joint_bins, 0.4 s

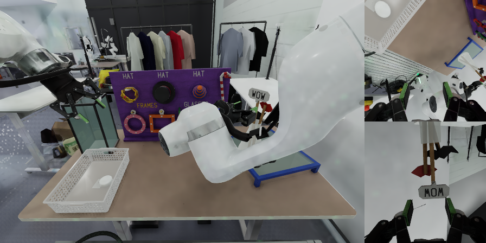R joints 31 -1 25 -128 -79 74 -49, 460 -236 314, 58 -82 1, 82 58 0, 57. L joints 2 -27 1 -125 -35 94 -37, 405 283 333, -3 -59 -81, 72 -58 39, 60. Camera -74 -17 558, 88 2 -48, 1 -100 -4

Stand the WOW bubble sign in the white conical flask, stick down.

132 127 132 130 133 121 126 188 128 128 128 128 128 128 128 190
